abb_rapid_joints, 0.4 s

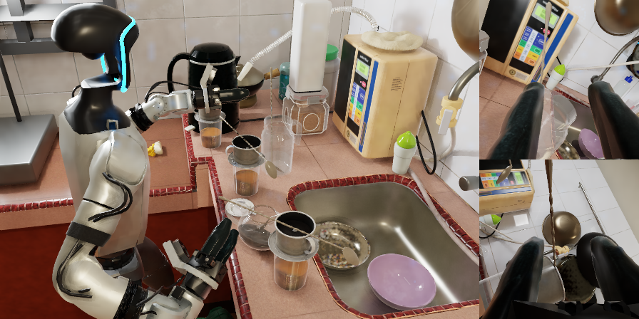R joints 37 -29 -20 2 -80 -52 -73, 150 -230 230, 79 37 49, -43 -25 87, 35. L joints -25 37 -3 -19 -77 22 12, 386 124 320, 92 -38 7, -36 -79 49, 35. Camera -119 -733 738, 42 74 -53, 87 -50 0
T_ROB_R: MoveAbsJ [36.7,-29.2,-20.4,2.4,-79.7,-51.6,-73.1], vmax, fine, tool0;
T_ROB_R: g_MoveTo 35.4;
T_ROB_L: MoveAbsJ [-24.5,37.2,-3.1,-19.1,-77.3,22.3,11.9], vmax, fine, tool0;
T_ROB_L: g_MoveTo 34.5;

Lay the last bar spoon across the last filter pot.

T_ROB_R: g_MoveTo 36.4;
T_ROB_L: MoveAbsJ [-31.2,37.9,-6.1,-11.0,-73.0,23.8,11.6], vmax, fine, tool0;
T_ROB_L: g_MoveTo 35.2;
